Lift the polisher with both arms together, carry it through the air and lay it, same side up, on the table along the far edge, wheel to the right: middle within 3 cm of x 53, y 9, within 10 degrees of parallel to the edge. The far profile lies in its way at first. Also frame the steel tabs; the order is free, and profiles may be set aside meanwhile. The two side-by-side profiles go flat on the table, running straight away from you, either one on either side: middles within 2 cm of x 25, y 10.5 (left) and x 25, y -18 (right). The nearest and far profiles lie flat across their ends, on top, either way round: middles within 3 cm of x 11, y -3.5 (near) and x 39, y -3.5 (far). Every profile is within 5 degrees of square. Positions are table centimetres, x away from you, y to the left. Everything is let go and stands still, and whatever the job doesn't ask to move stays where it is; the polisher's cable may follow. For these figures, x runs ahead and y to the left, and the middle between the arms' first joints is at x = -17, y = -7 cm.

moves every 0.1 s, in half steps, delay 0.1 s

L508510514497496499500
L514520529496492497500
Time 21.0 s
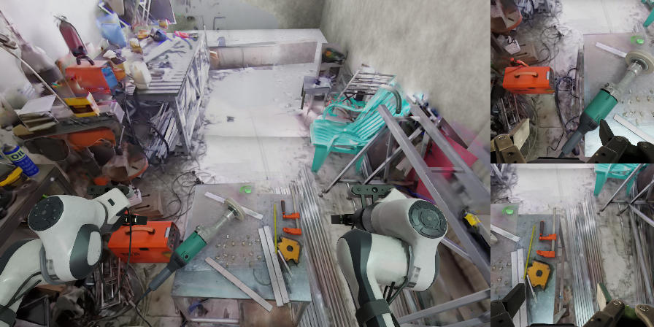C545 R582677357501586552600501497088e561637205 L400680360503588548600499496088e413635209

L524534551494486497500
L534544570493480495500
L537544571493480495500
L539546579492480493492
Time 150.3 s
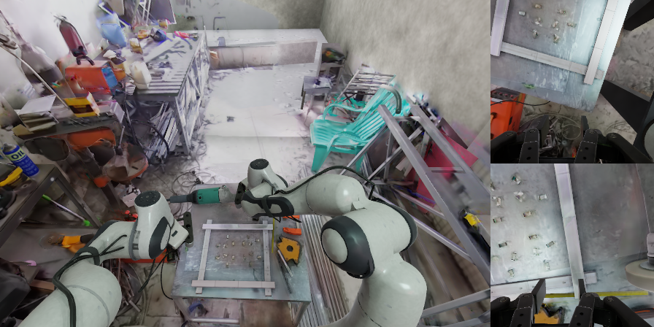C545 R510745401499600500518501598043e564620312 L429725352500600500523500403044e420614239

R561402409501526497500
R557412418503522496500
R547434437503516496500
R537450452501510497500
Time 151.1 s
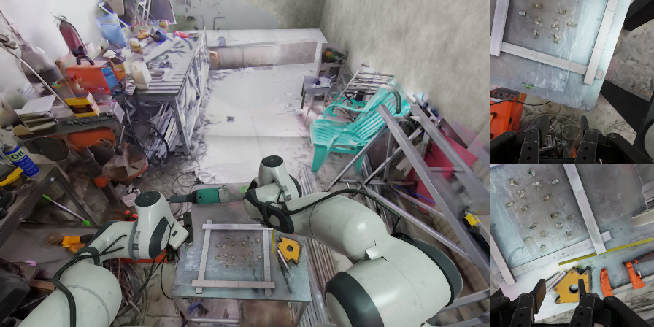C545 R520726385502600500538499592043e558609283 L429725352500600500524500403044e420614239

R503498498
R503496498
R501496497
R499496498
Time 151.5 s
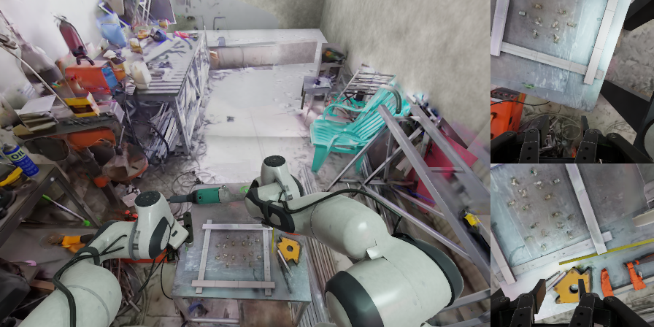C545 R521726385500600499537501593043e558609283 L429725352500600500524500403044e420614239

R499496498
R499496498
hold
hold
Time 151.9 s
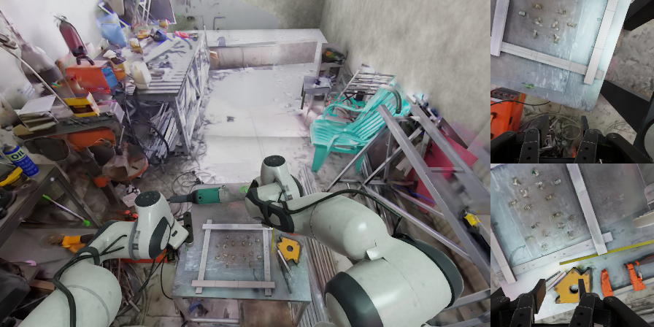C545 R521726385500600499536501593043e558609283 L429725352500600500524500403044e420614239

hold
hold
hold
hold
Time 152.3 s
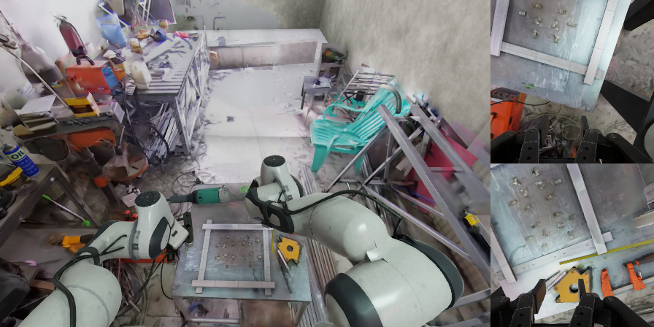C545 R521726385500600499536500593043e558609283 L429725352500600500524500403044e420614239

hold
hold
hold
hold
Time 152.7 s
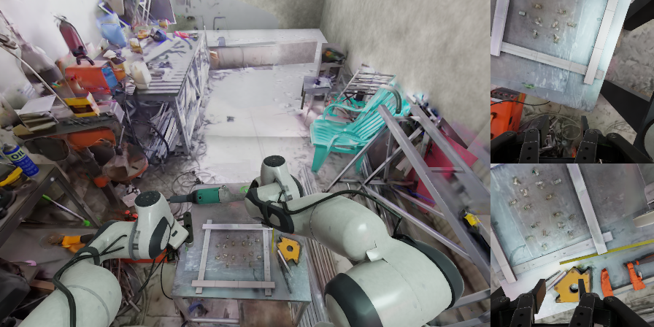C545 R521726385500600499536500593043e558609283 L429725352500600500524500403044e420614239

hold
hold
hold
hold
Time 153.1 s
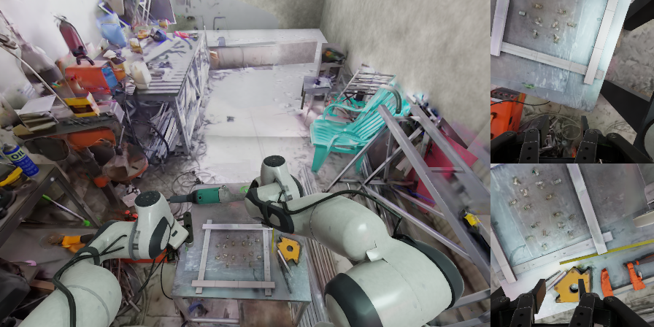C545 R521726385500600499536500593043e558609283 L429725352500600500524500403044e420614239

hold
hold
hold
hold
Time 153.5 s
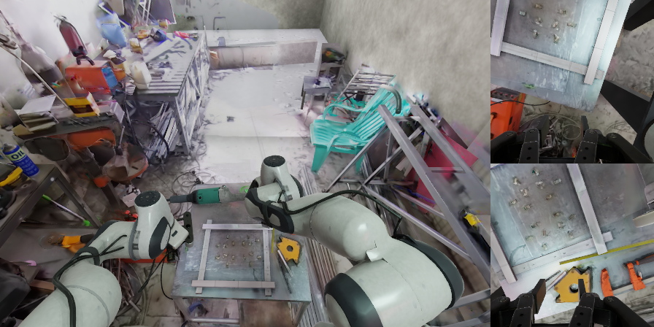C545 R521726385500600499536500593043e558609283 L429725352500600500524500403044e420614239

done
